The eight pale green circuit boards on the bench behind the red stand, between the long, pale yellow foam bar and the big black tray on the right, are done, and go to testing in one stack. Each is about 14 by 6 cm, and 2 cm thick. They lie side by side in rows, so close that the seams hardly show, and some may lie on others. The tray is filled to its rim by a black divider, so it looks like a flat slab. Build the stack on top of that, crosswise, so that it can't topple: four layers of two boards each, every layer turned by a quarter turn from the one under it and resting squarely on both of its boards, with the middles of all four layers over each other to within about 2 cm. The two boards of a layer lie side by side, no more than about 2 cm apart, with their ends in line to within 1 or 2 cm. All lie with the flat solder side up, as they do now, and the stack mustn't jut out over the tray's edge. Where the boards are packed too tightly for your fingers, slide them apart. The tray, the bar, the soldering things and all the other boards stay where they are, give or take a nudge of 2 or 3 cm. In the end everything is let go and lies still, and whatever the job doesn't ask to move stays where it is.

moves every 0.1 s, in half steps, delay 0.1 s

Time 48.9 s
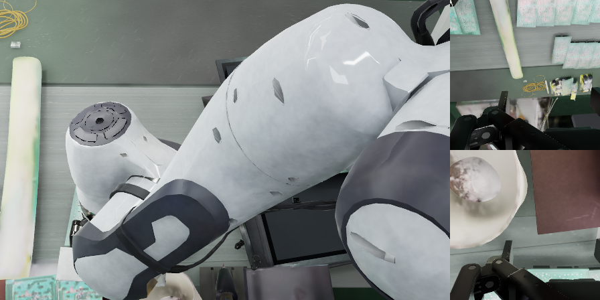C554 R475713341500600495400500502088e543565298 L411610336498587550400499497088e426570185

R499496524
R500498532
R501500536
R501498538
R501498536
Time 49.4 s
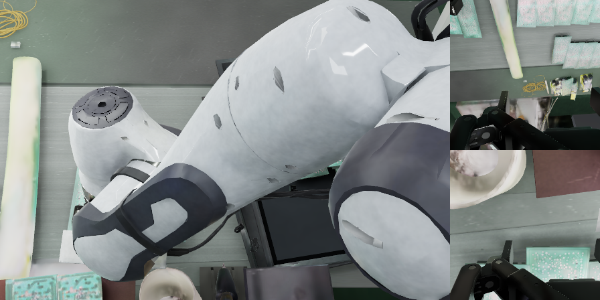C554 R475712349500600496400500502088e543566300 L411610336498587550400499497088e426570185

R499498536
R499496522500500500460
R499492508500500500460
R498492500500500502460
R500496498500500500460
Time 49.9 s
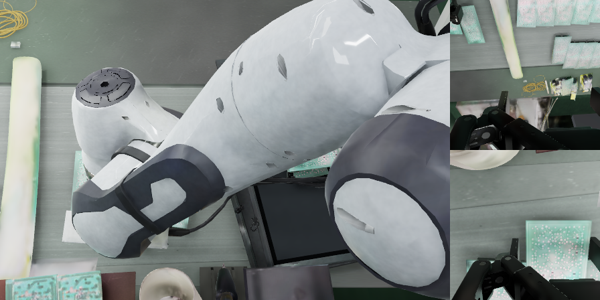C554 R475710353500600496400500502066e544567302 L411610336498587550400499497088e426570185

R500500498500500500460
R500500498500500500460
R500500498500500500460
R500482498500500500460
R500462498
